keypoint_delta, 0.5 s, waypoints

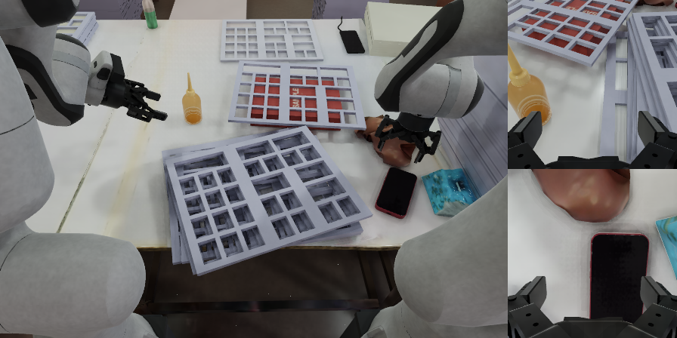R 390 622 608, 0 100 0, 88 0 -48, 85. L -251 564 725, 76 57 30, 37 0 -93, 85. Camera 714, 1 75 66, 100 -1 0

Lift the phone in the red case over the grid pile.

R525525476503501504500500499 L500500500498500504502501496
